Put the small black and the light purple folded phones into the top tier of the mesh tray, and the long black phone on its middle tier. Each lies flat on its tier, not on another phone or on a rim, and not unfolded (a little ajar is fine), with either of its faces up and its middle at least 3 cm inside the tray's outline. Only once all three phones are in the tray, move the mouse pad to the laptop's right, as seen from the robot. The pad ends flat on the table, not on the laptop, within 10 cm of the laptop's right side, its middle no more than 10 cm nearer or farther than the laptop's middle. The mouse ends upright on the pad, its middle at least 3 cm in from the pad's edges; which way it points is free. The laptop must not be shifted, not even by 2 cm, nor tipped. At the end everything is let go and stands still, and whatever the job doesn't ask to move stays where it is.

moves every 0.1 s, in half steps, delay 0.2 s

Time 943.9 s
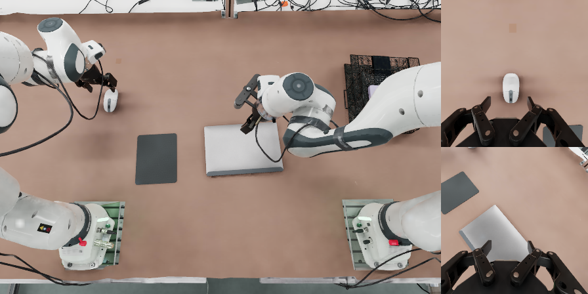C571 R522717357477595521560497580088e618588295 L377735397500600499600500500088e383591307

R403516477503486505500
R401518477506486507500
R393518475506484507500
R408518478506488507500
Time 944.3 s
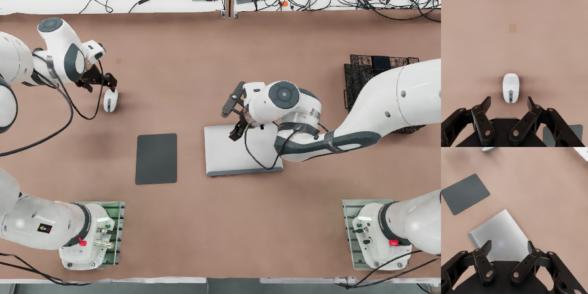C571 R511719352474594520553497585088e613591299 L377735397500600499600500500088e383591307

R403518477506486507500
R401518475506486507500
R392520471506484509500
R405518476504488507500
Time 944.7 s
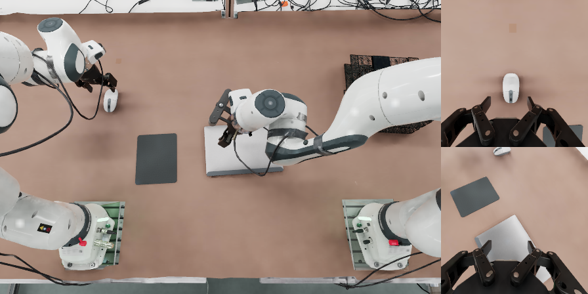C571 R500720347471594519547496588088e608594301 L377735397500600499600500500088e383591307

R403520475504486507500
R399520474506486507500
R392520471506484509500
R407518474506486507500
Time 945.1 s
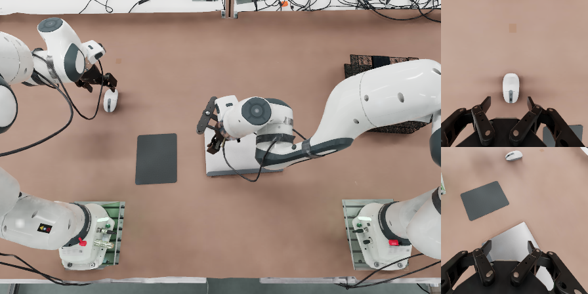C571 R489722342467593518540497591088e602598304 L377735397500600499600500500088e383591307

R405520472506486507500
R400520471506486507500
R392522469506484509500
R407520474506486507500
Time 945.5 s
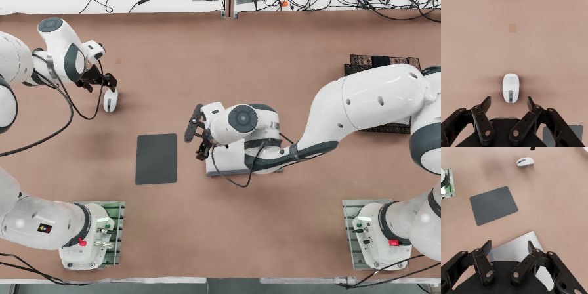C571 R478724337464592516534497594088e596603305 L377735397500600499600500500088e383591307

R405522474506484507500
R403524473506482507500
R394524469507480507500
R407522474507484505500
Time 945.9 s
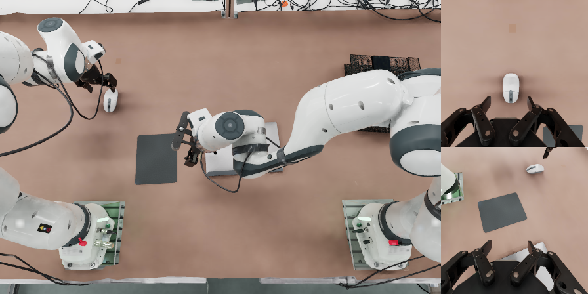C571 R467726332460591514527497596088e591609306 L377735397500600499600500500088e383591307

R404522471505484505500
R402524469507482505500
R395524466507480507500
R410522471505484505500
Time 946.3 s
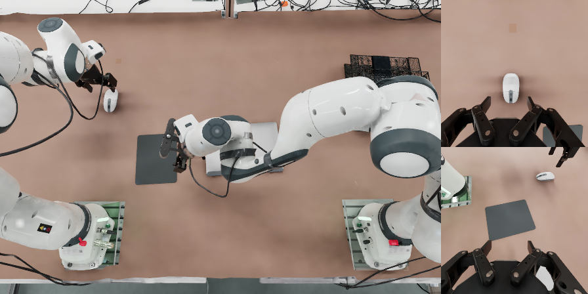C571 R455727327457589512520497598088e585615307 L377735397500600499600500500088e383591307

R408528468505484505500
R403530467505482505500
R396534462506480507500
R410530469505484505500
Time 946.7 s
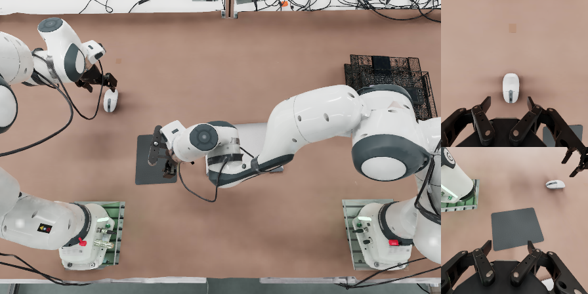C571 R445730323454588509512496599088e579623307 L377735397500600499600500500088e383591307

R410542469503484505500
R410550469503484505500
R408556468504484507500
R421550473503486505500
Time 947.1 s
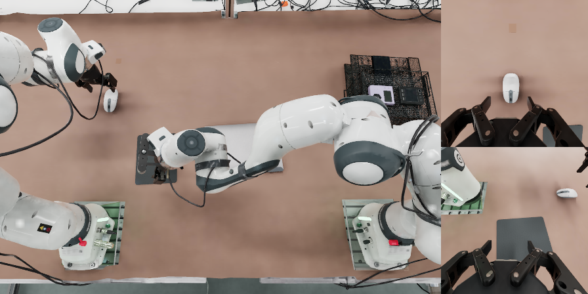C571 R434733318451587506504496600088e573633306 L377735397500600499600500500088e383591307

R432556477503490505500
R446556484503492504500
R454554487503494504500
R461548488501494504500
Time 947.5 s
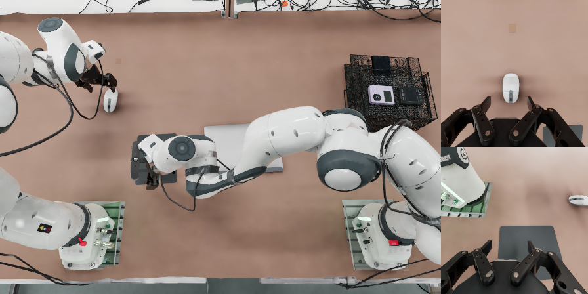C571 R426740315449586503498495600088e568644305 L377735397500600499600500500088e383591307

R467542488501494504500
R473528489
R478526490
R482524489
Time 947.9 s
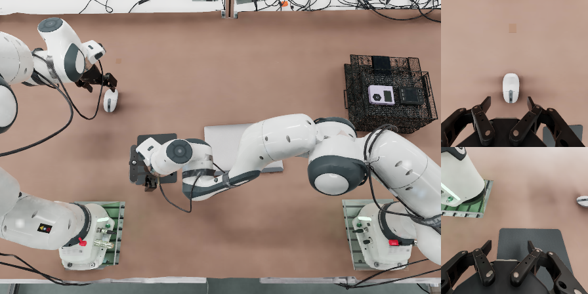C571 R423746314448585502496495600088e566651304 L377735397500600499600500500088e383591307

R483526487
R485528487
R485530487
R485526489
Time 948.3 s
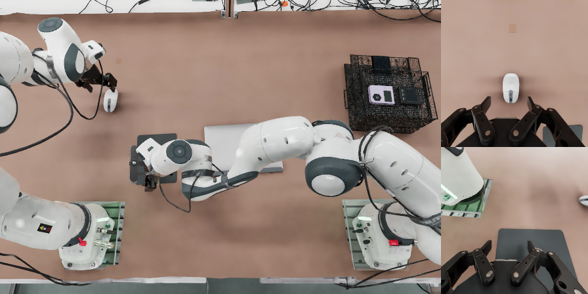C571 R422748314448585502496495600088e566654303 L377735397500600499600500500088e383591307

R485520489
R486516491
R488512490
R487510488
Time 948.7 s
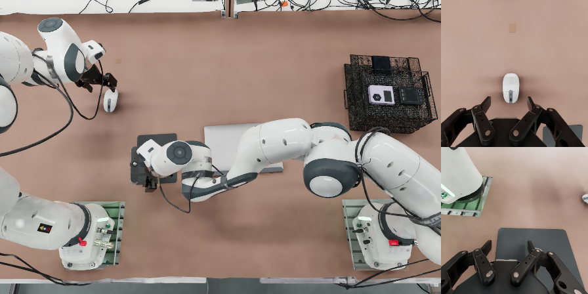C571 R422750314448585502496495600088e565656303 L377735397500600499600500500088e383591307

R490510490
R493508493
R496504499
hold
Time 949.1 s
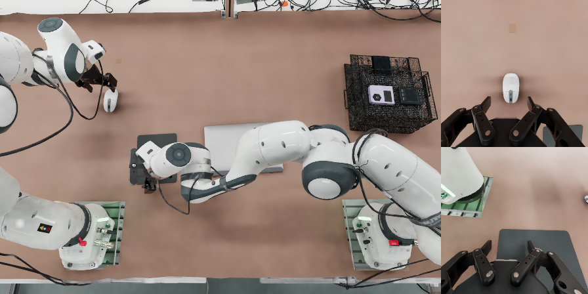C571 R421751312447585501495495600088e565658302 L377735397500600499600500500088e383591307

R501498504
hold
hold
hold
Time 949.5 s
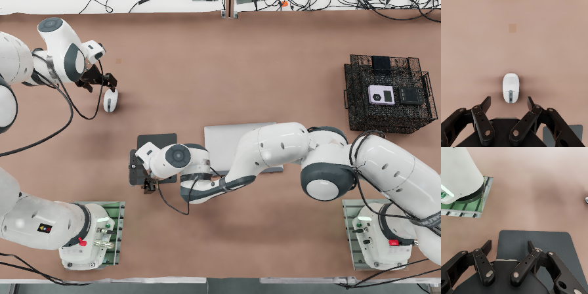C571 R420751313447585502495494600088e565659301 L377734397500600499600500500088e383591307

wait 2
R504504501
R503510504
R499516504
R497520507
R495520507
R493518506
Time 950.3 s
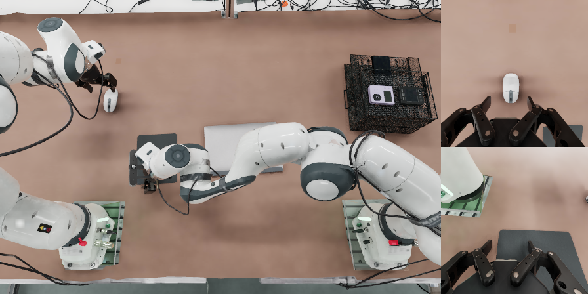C571 R421753313448585502495494600088e565660301 L377734397500600499600500500088e383591307

R491516504
R490514502
R490516502
R492518500
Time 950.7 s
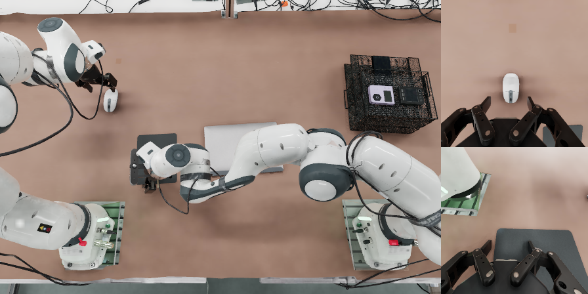C571 R420754314447585502496495600088e565662301 L377734397500600499600500500088e383591307

R494520501
R496518503
R497520507
R498520511
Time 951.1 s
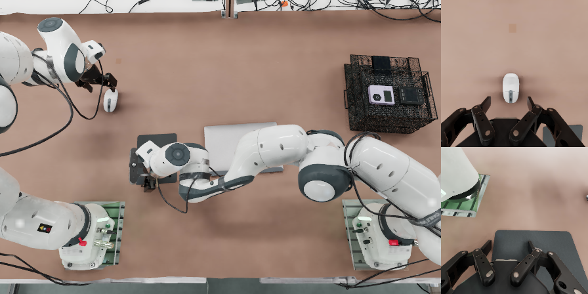C571 R419754315447585502496495600088e564664301 L377734397500600499600500500088e383591307

R503518516
R508518521500502498500
R513520524
R516520529500506498500
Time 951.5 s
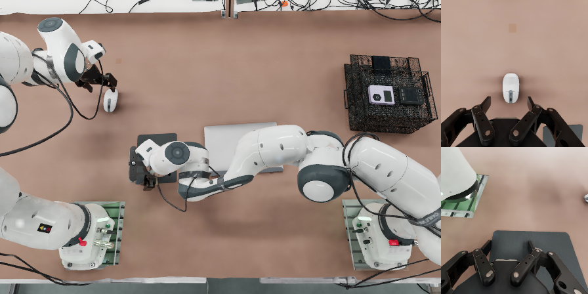C571 R419754317447584503496494600088e564665301 L377734397500600499600500500088e383591307

R519520531500506498500
R519522533500508498500
R521522532500508498500
R523520532500510498500
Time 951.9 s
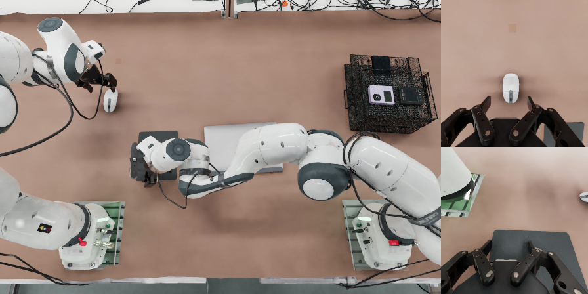C571 R420754321447584504498494600088e565665302 L377734397500600499600500500088e383591307

R527520533500510498500
R531518532500510498500
R533518534501508496500
R537518533501508496500
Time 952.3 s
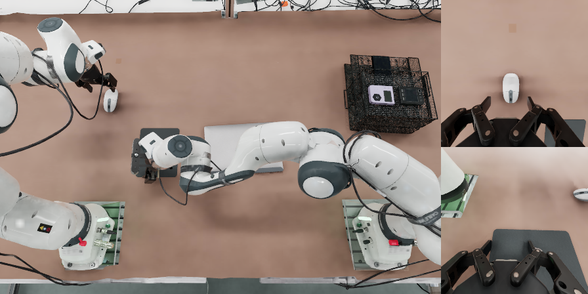C571 R421754325446584505502495600088e565665303 L377734397500600499600500500088e383591307

R539516533501508496500
R537520533501508496500
R535520534501508494500
R535518534501508494500
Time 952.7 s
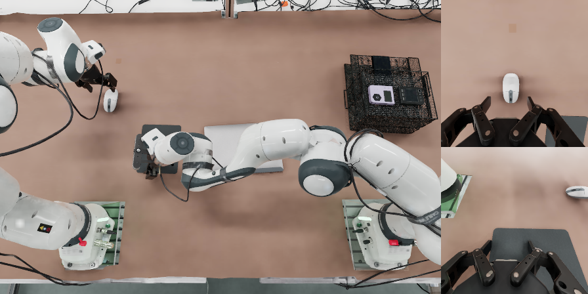C571 R422754329446584507506495600088e566664305 L377734397500600499600500500088e383591307

R535518534501508494500
R535518534501508494500
R535518534499508494500
R535518534499508494500
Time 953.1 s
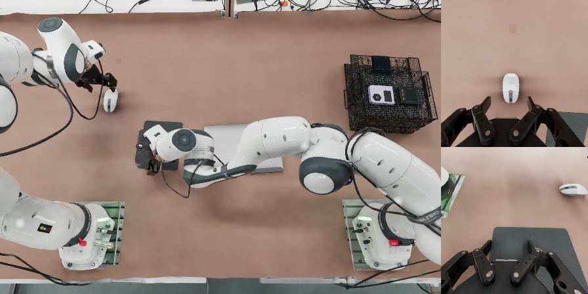C571 R423754333446584509509494599088e567664306 L377734397500600499600500500088e383591307

R535518534499508494500
R535518534499508494500
R535520532499508494500
R535520532499510494500
